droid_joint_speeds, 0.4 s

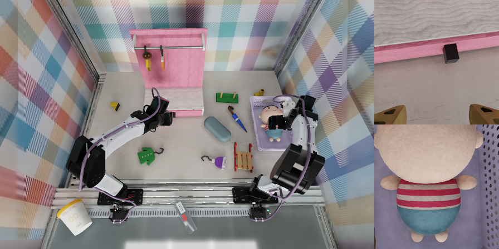R joints -28 82 61 -44 -5 -26, 300 -455 138, 42 -14 -90, -7 -99 12, 92. L joints -34 88 61 -25 -13 -23, 354 111 138, 61 -15 -78, -14 -99 8, 44. Camera -161 1 954, 50 0 -87, -1 -100 -1

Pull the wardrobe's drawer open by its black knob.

[0.00, 0.00, 0.01, -0.03, 0.00, -0.01, 0.00, -0.14, 0.40, 0.30, -0.09, -0.05, -0.21, 0.53]
